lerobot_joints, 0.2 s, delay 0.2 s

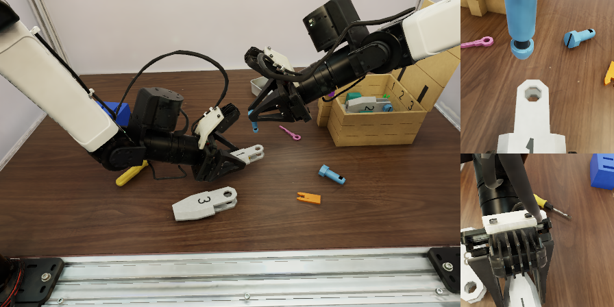R joints 44 93 57 -5 -36 -32, 241 -32 152, 5 85 -53, 100 0 8, 17. L joints -53 108 38 43 19 10, 228 9 52, 24 -87 -44, -96 -27 1, 43. Camera -215 10 454, 75 1 -66, -1 -100 -3
{"right_j1.pos": 44.2, "right_j2.pos": 92.5, "right_j3.pos": 57.0, "right_j4.pos": -4.6, "right_j5.pos": -35.6, "right_j6.pos": -31.5, "right_grip.pos": 19, "left_j1.pos": -52.9, "left_j2.pos": 108.4, "left_j3.pos": 38.1, "left_j4.pos": 42.8, "left_j5.pos": 19.3, "left_j6.pos": 9.6, "left_grip.pos": 49}

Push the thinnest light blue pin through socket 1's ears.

{"right_j1.pos": 44.5, "right_j2.pos": 94.4, "right_j3.pos": 54.7, "right_j4.pos": -2.5, "right_j5.pos": -36.3, "right_j6.pos": -31.1, "right_grip.pos": 0, "left_j1.pos": -53.0, "left_j2.pos": 107.5, "left_j3.pos": 37.7, "left_j4.pos": 43.0, "left_j5.pos": 19.4, "left_j6.pos": 9.8, "left_grip.pos": 0}
